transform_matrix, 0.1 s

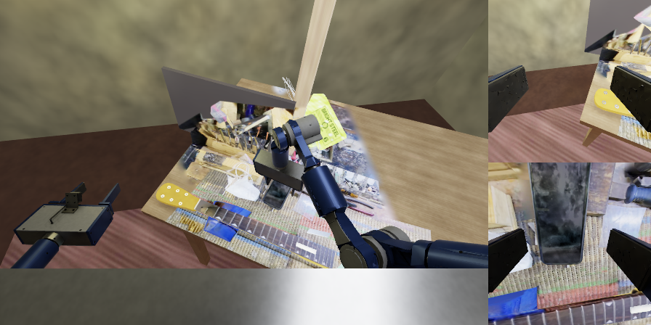R 534 -131 81, 18 -16 -97, -50 -86 5, 85. L 444 392 210, 92 -1 -38, -1 -100 -2, 86. Base. Camera 116 -1 761, 61 0 -79, 0 -100 0
right matrix: 0.847 -0.502 0.177 0.534 -0.479 -0.864 -0.155 -0.131 0.231 0.047 -0.972 0.081; gripper: 0.085
left matrix: 0.381 -0.015 0.924 0.444 -0.025 -1.000 -0.005 0.392 0.924 -0.021 -0.382 0.210; gripper: 0.086
base: 0.000 0.000 0.000

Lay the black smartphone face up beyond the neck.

right matrix: 0.837 -0.516 0.184 0.539 -0.493 -0.856 -0.156 -0.128 0.238 0.040 -0.970 0.084; gripper: 0.086
left matrix: 0.382 -0.014 0.924 0.444 -0.025 -1.000 -0.006 0.392 0.924 -0.021 -0.382 0.210
